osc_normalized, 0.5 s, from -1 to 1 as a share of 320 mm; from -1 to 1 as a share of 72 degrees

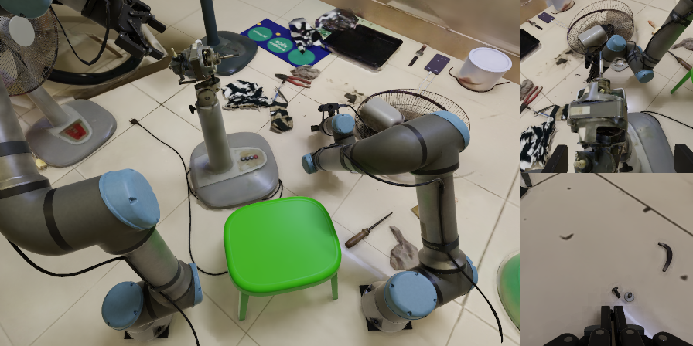R 763 -283 23, 64 5 -77, 9 -100 1, 6. L 530 232 626, 14 -67 -73, -99 -3 -16, 87. Camera -139 2 1056, 54 0 -84, -3 -100 -2

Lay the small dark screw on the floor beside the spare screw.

[0.000, 0.001, -0.011, 0.000, 0.000, 0.000, 1.00, 0.000, 0.000, 0.000, 0.000, 0.000, 0.000, -1.00]
